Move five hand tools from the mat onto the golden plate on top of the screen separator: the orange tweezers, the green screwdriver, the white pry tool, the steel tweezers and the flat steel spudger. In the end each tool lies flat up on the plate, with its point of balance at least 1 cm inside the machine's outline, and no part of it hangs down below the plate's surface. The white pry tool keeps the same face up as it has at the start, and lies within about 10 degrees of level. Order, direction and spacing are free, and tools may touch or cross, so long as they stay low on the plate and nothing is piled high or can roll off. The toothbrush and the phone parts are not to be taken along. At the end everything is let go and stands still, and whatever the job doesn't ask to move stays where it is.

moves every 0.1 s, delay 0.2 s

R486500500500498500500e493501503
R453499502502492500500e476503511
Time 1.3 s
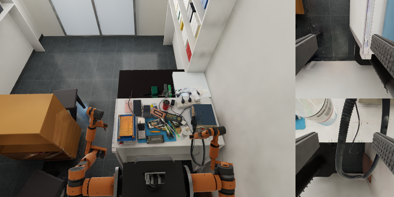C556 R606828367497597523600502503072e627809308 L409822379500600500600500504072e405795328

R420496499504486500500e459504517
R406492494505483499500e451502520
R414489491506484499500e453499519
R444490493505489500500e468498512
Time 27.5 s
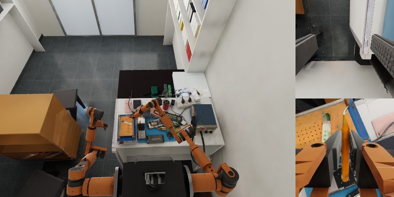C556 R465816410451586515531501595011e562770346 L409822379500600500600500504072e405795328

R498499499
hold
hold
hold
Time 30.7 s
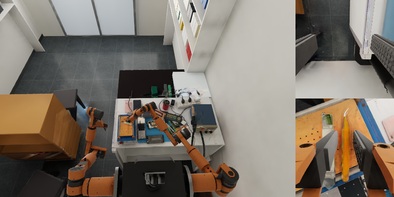C556 R461827409452587516532501595023e555770342 L409822379500600500600500504072e405795328

R500488500500500500495
R500490501500500500495
R500497501
hold
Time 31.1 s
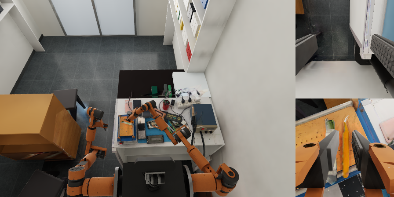C556 R461823409452586516532501595018e555768343 L409822379500600500600500504072e405795328

hold
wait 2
R505500503500501500500e504502501
R518500511500505500500e512507504
R535501520499511501500e525513506
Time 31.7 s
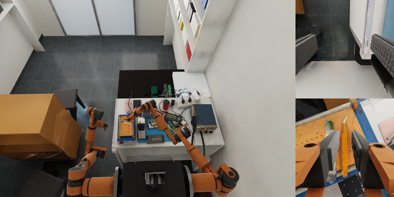C556 R462823410452587516533501594018e558769344 L409822379500600500600500504072e405795328

R551503525499514501500e536519507
R565507526499517500500e546523507
R577512521498519500500e556526504
R584517512498519499500e564528500
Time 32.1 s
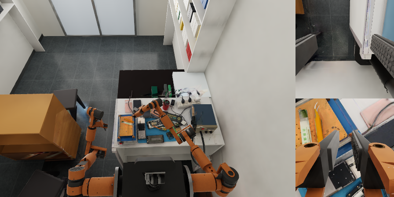C556 R482823420456586524552503585018e571776346 L409822379500600500600500504072e405795328

R588523501498519497500e568527494
R588527488497518496500e570526488
R584532474496517496500e569523482
R582534465495515495500e568519478
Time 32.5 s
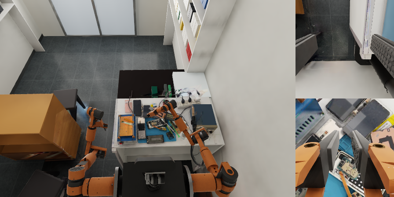C556 R517832422467589532575504566018e598786345 L409822379500600500600500504072e405795328

R573532458495512494500e562514476
R563529457495511494500e554509476
R552525459496509495500e544506477
R538518467497506497500e533504481
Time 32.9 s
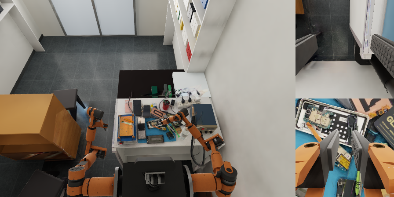C556 R545844408479592532586502551018e621793339 L409822379500600500600500504072e405795328

R521510480498503498500e518502489
R509504493e506500497
R502501498
hold
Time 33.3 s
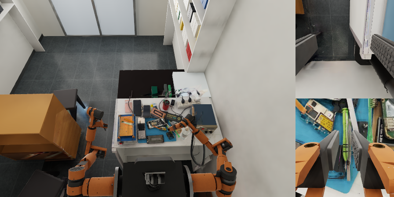C556 R559851397485595529590500544018e634794332 L409822379500600500600500504072e405795328

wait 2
R501505500
R502509499500499500500
R501510498
R501510499
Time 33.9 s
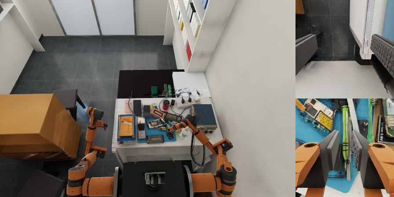C556 R560852396485595529590500544018e634795332 L409822379500600500600500504072e405795328

R500506499
R500505500
R500506500
R500505500
